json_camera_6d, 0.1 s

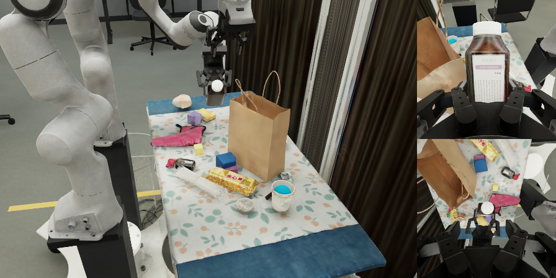R 57 -276 1078, -8 60 80, -98 12 -18, 72. L 25 -173 1284, 5 96 -27, -100 3 -7, 57. Camera 818, 0 -84 -55
{"right": {"position": [0.057, -0.276, 1.078], "rotation": [0.206, 0.792, -0.574, -0.975, 0.120, -0.184], "gripper": 0.072}, "left": {"position": [0.025, -0.173, 1.284], "rotation": [0.062, -0.268, -0.961, -0.997, 0.033, -0.073], "gripper": 0.057}}

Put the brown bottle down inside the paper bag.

{"right": {"position": [0.032, -0.301, 1.094], "rotation": [0.160, 0.851, -0.500, -0.984, 0.099, -0.146], "gripper": 0.072}, "left": {"position": [0.011, -0.193, 1.254], "rotation": [0.093, -0.366, -0.926, -0.989, 0.075, -0.129], "gripper": 0.017}}
